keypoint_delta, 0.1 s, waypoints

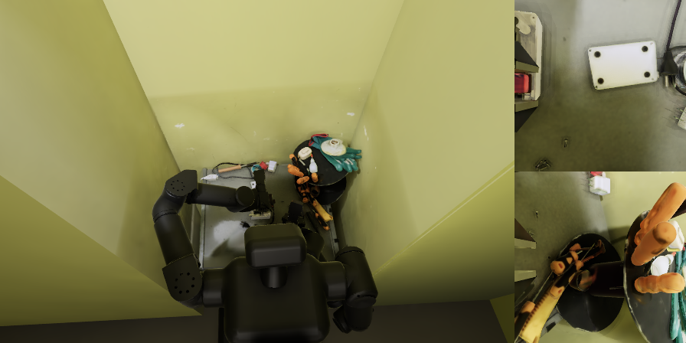R 142 1171 524, 28 57 77, 94 0 -34, 23. L 12 1246 587, 9 96 26, 99 -12 9, 28. Camera 1303, -2 85 53, 100 2 0

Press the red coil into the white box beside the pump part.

R500499500496500502504500499 L500502500473503498527497502
